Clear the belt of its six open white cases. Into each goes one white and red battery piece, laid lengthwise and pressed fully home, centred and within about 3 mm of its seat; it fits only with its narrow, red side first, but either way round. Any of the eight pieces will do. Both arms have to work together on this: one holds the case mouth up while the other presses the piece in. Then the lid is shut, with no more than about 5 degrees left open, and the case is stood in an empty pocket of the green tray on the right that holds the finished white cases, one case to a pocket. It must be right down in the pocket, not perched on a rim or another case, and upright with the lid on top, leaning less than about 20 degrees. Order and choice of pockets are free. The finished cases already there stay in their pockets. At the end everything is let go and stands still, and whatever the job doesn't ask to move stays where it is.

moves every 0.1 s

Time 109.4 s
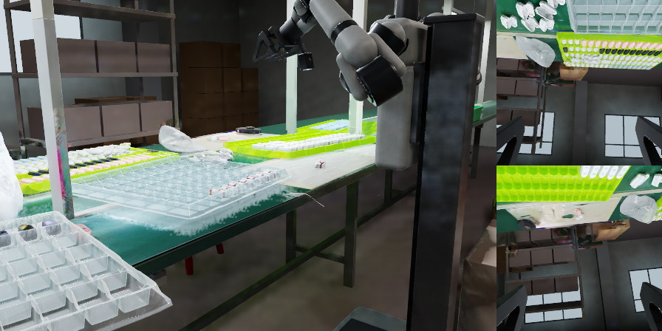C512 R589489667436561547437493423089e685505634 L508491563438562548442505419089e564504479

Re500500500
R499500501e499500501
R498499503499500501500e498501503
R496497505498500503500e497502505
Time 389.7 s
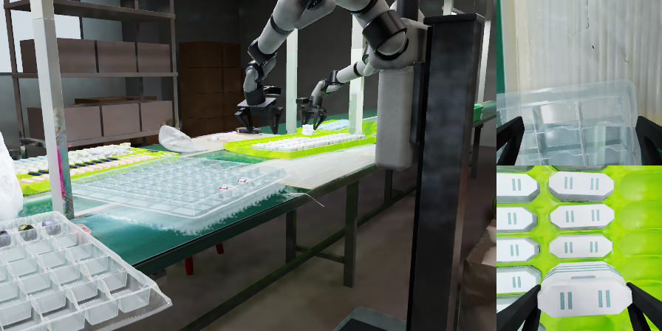C512 R564560732473593476435500576064e616483668 L509544581521594527579500439089e535455497

hold
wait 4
R500501500505499495490
R500503500509499490490
R496497503511501489490
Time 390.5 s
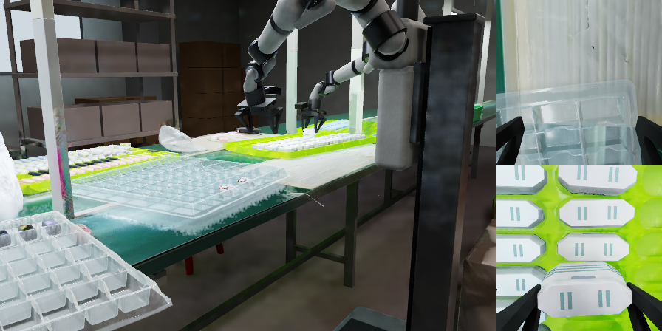C512 R565563731484597482433503574064e614480667 L509544581521594527579500439089e535455497

R495491507512502490490
R496495504512500490490
R494497502512499490490
R495498502510500491490
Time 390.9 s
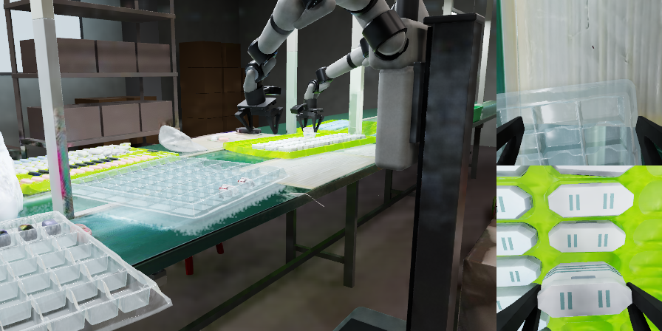C512 R565563732498600496434502575064e613475665 L509544581521594527579500439089e535455497

R496499503509500492490
R498502503506500495490
R498504502503500498490
R500504503
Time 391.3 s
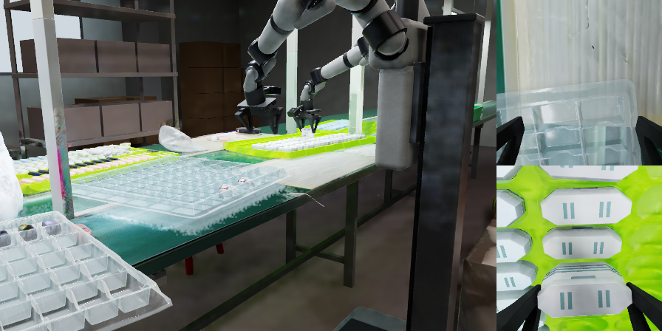C512 R563564732506600504433501574064e610474664 L509544581521594527579500439089e535455497

R501503503
R503502502
R502502502
R502501502
R502501501
R502501501
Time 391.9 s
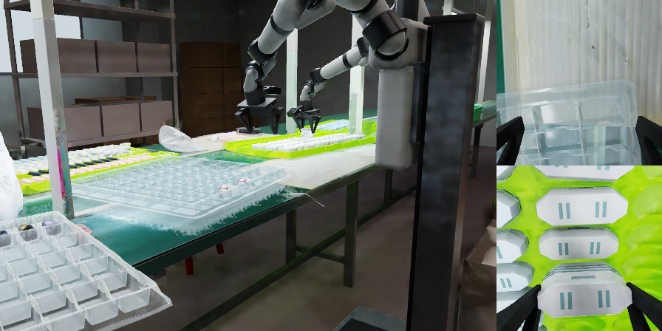C512 R563564732506600505433500574064e610475664 L509544581521594527579500439089e535455497

R503501502
R502500501
hold
hold
hold
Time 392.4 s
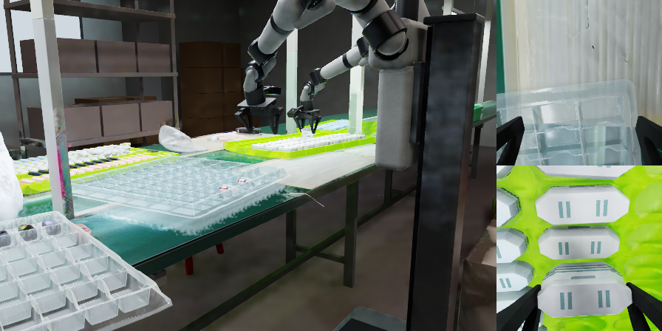C512 R563564732506600505433500575064e610475664 L509544581521594527579500439089e535455497

hold
R502501501
R505503502
R505508502
R503512500
R501514499
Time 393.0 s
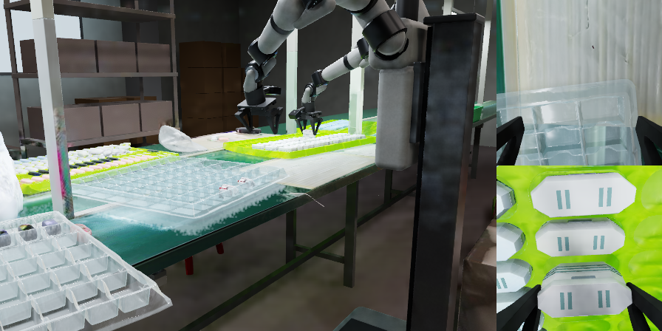C512 R565566733505600505435500576064e610476664 L509544581521594527579500439089e535455497

R499514498
R499514498
R500514499
R500510499
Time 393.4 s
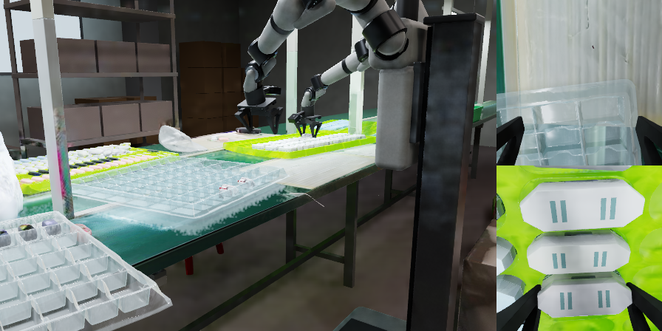C512 R565571733505600505434500575064e608479663 L509544581521594527579500439089e535455497

R501506498
R501504498500499499514
R500504498500499499508
R501504498500499499507
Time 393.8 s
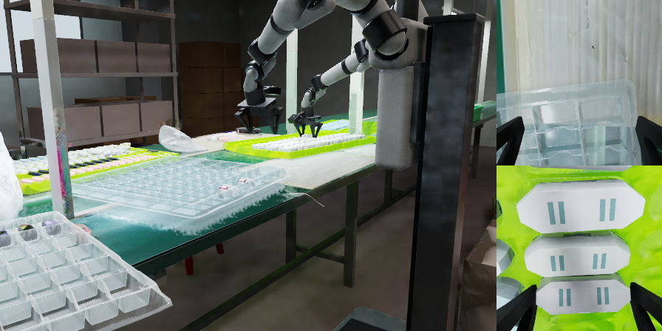C512 R564571733505600505434499575071e607479663 L509544581521594527579500439089e535455497

R500503498
R501503498
R501503498
R500496497499500501500
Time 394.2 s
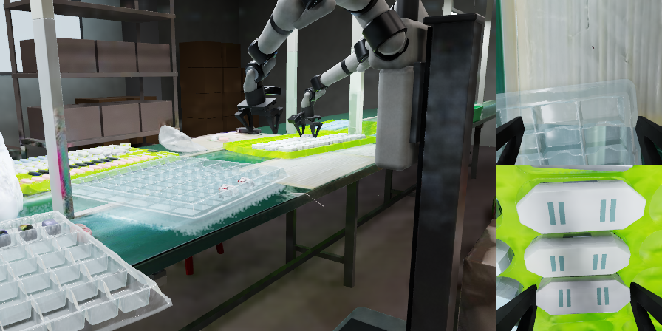C512 R564571733505600506434499575071e608479663 L509544581521594527579500439089e535455497

R499490496498499502500
R498484497497499503500
R499480500497499503500
R497477501498499503500
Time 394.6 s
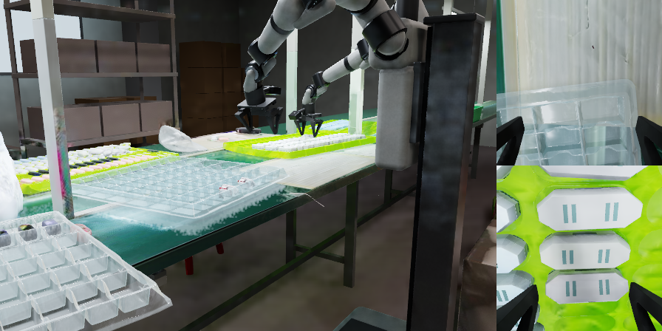C512 R564567732502600502433500574071e611477664 L509544581521594527579500439089e535455497

R497479500498499503500
R498486499
R499493500
R500497500
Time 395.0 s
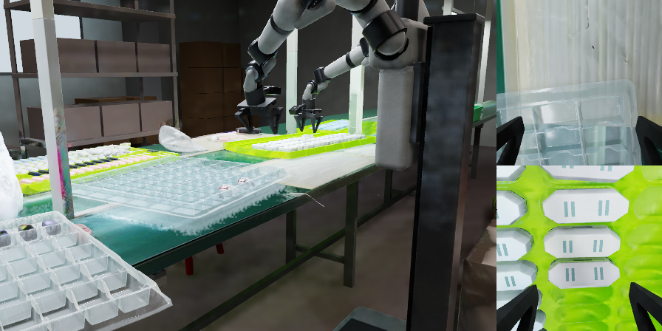C512 R564563731500600500433500574071e613474664 L509544581521594527579500439089e535455497

R499498500
R499498500
R499498499
R499498499
R499498500
R499498501
hold
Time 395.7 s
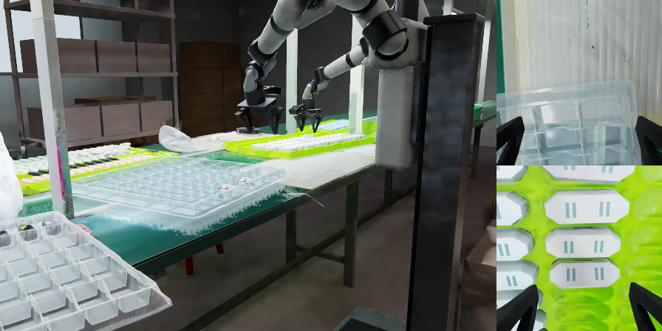C512 R564563731500600500432500574071e613474664 L509544581521594527579500439089e535455497

hold
hold
R500500500500500500460
R500500500500500500460
R500500500500500500469
